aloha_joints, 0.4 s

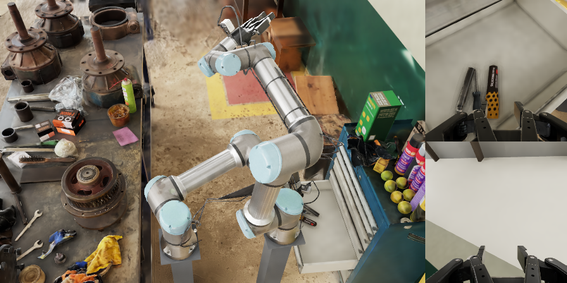R joints 105 -97 84 -50 155 -88, 485 -206 1403, 42 -83 37, -87 -25 43, 56. L joints 20 -10 73 -162 -107 -121, 307 -453 325, -22 -25 -94, -76 64 1, 48. Camera -790 202 2138, 67 -10 -73, -15 -99 0
[0.351, -0.168, 1.266, -2.834, -1.866, -2.113, 0.55, 1.831, -1.694, 1.466, -0.868, 2.704, -1.527, 0.64]

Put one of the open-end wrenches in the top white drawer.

[0.429, -0.387, 1.605, -2.940, -1.838, -2.140, 0.55, 1.831, -1.694, 1.466, -0.868, 2.704, -1.527, 0.64]
